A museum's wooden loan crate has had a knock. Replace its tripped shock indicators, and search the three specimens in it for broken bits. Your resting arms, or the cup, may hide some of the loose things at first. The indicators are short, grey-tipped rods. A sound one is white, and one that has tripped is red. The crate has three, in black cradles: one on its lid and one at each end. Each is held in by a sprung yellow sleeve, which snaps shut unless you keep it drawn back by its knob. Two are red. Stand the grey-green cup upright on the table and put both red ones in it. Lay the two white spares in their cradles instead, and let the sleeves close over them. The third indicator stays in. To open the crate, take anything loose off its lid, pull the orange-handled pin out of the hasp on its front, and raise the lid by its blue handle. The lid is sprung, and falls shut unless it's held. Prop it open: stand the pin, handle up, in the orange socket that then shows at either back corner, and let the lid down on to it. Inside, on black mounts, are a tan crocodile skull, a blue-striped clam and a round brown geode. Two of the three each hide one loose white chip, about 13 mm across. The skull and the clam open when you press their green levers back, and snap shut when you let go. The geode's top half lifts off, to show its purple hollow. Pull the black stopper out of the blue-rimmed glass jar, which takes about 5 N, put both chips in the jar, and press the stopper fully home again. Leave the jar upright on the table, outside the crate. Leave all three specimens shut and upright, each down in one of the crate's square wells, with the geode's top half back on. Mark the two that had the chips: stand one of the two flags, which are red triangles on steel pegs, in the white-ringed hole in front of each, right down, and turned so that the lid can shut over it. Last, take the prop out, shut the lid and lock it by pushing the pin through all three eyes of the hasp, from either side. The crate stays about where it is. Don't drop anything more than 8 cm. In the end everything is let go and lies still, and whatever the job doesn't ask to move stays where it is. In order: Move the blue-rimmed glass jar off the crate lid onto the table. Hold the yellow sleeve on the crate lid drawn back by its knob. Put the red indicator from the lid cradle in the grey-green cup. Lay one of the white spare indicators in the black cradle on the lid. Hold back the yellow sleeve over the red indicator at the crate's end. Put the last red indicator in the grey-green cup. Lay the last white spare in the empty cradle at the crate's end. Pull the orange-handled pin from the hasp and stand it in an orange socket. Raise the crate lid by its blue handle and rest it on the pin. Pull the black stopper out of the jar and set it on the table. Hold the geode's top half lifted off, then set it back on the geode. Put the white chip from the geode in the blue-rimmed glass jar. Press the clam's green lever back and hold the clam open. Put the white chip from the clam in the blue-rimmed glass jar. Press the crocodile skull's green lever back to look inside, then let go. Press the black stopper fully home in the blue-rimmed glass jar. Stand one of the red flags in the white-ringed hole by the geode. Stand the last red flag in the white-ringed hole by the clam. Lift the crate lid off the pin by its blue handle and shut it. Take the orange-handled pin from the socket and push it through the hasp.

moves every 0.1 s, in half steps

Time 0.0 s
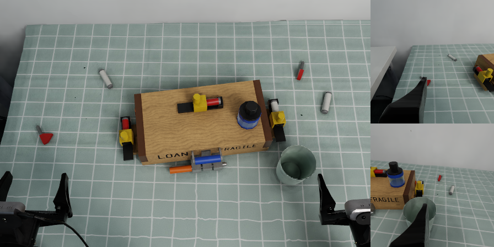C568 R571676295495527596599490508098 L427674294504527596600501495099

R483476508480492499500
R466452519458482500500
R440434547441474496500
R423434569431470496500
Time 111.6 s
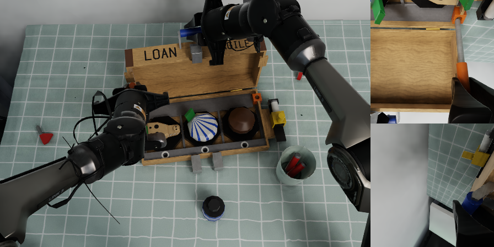C568 R498665366445575537510550414016 L468680343490565575401501487015

L492500501
L492500501
L494498501
L494498501
L492498501
L492496501
L492496501
L492496501
L492496501
L492496501
L492496501
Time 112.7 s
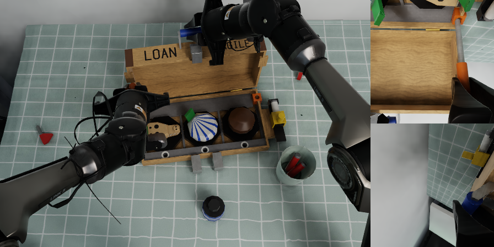C568 R498665366445575537510550414016 L467681343490565575401500486015

L494496501
L496498501
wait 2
L498506498498500500490
L495514497
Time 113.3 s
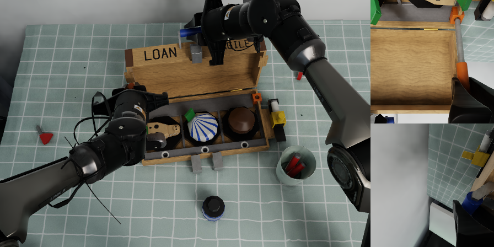C568 R498665366445575537510550414016 L467681343488565575401499485015

L495518497
L497520496
L500522498
L500526498
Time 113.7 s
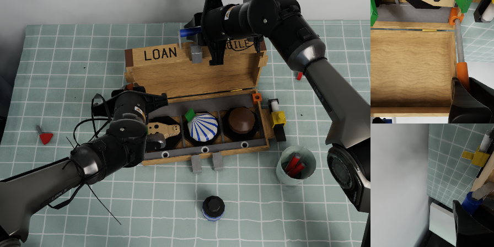C568 R498665366445575537510550414016 L466682343488564576401500485015

L499526496
L499524494
L499522494494502503490
L497518494494502503490
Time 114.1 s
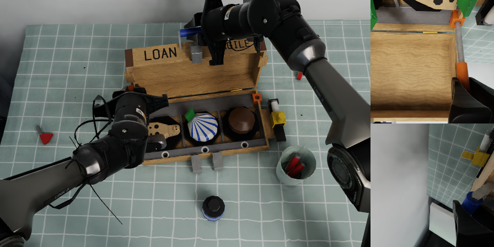C568 R498665366445575537510550414016 L466683343488564576401500485015

L501512496
L504508499498502500490
L502508500
L502508498
L502508498
L502508498
L502508498
L502508498
L502508498
L502508498
L502506498
L502506498
L502504498
L502504498
L502504498
L502504498
L502504498
L502504498
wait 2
L500508498
L500514500
L500516500
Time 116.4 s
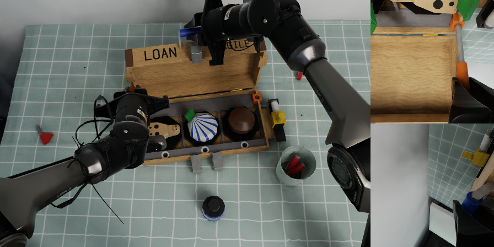C568 R498665366445575537510550414016 L467685344488564576401499486015

L498516498
L498510498
L500506500
L500504500498498498514
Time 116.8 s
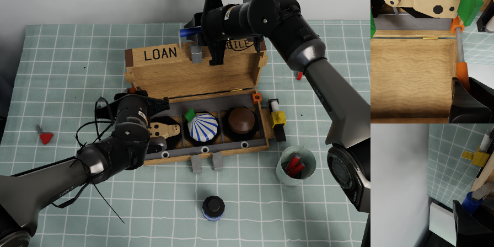C568 R498665366445575537510550414016 L467686343488564576401499486016

L500502498498498498512
L500500500500498498509
L498496500
L485476494
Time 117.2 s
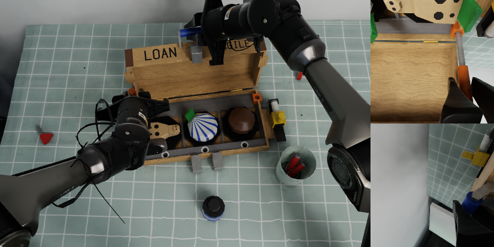C568 R498665366445575537510550414016 L467688343489566574401499485025

L470458484504498499500
L460442475
L453434470506498499500
L456444474504496499500
